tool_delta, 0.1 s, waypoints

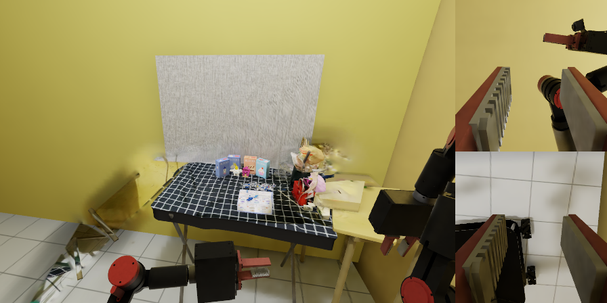R 388 406 381, 1 99 13, 100 0 -10, 30. L 85 448 366, 99 0 11, 0 -100 0, 27. Base. Camera 663, 0 38 92, 100 0 0

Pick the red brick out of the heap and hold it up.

R500500501500500500501 L500500501500499500499 B510500502
